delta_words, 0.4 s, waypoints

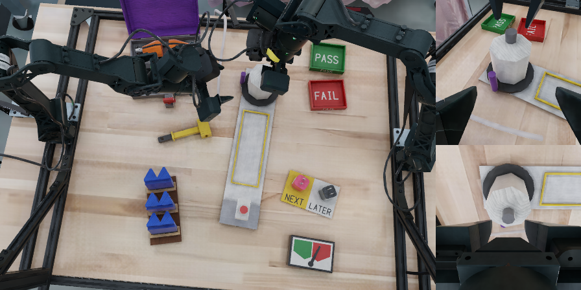R 129 827 422, -21 98 4, -17 0 -98, 43. L 19 848 389, 79 57 23, 28 0 -96, 79. Camera 964, 0 97 26, 100 0 0

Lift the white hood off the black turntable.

R left 1 down 4 away 1 tipaway 0 close 1 L right 0 tipaway 0 open 1
